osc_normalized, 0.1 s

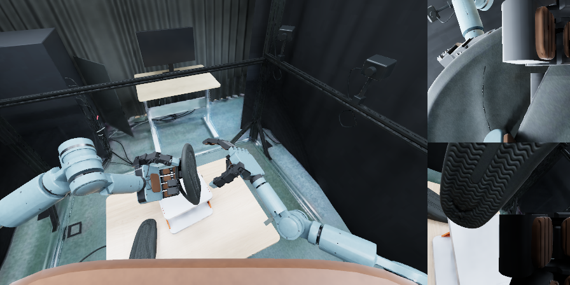R 460 0 475, -14 75 -65, -99 -15 4, 137, tips -79 -44 123, -121 -197 98, -96 -210 94, -14 -82 62, 5 -92 53. L 452 105 508, 18 -93 33, 20 -29 -94, 16, tips -67 77 104, -69 107 104, -42 105 96, -12 82 61, 8 92 53. Base. Camera 59 -2 978, 73 0 -68, 0 -100 -1

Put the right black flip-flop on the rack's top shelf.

[0.000, -0.006, 0.001, 0.000, 0.000, 0.000, -0.90, 0.000, 0.000, 0.000, 0.000, 0.000, 0.000, 0.000, 0.000, 0.000, 0.000, 0.000, 0.000, 0.000, 0.000, 0.000, 0.000, 0.006, -0.002, 0.000, 0.000, 0.000, 1.00, 0.000, 0.000, 0.000, 0.000, 0.000, 0.000, 0.000, 0.000, 0.000, 0.000, 0.000, 0.000, 0.000, 0.000, 0.000, 0.000, 0.000, 0.000]
